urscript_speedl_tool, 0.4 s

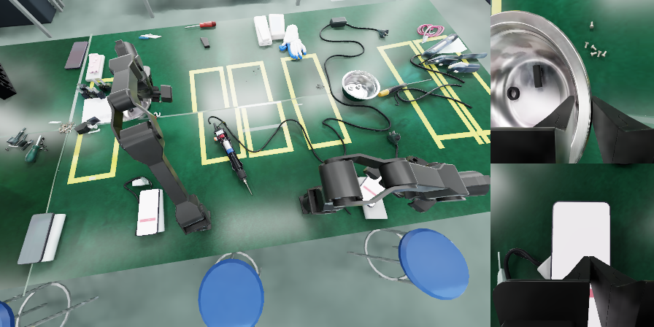R 476 575 138, 29 91 31, 73 0 -68, 0. L -409 572 495, -34 89 30, 94 30 16, 11. Camera 659, -1 94 34, 100 1 0

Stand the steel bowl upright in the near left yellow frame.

speedl(in_tool([0.000, 0.000, 0.000, 0.00, 0.00, 0.00]), a=5) # right
rq_move(41) # right
speedl(in_tool([-0.098, -0.127, 0.009, 0.09, -0.09, -0.25]), a=5) # left
rq_move(255) # left
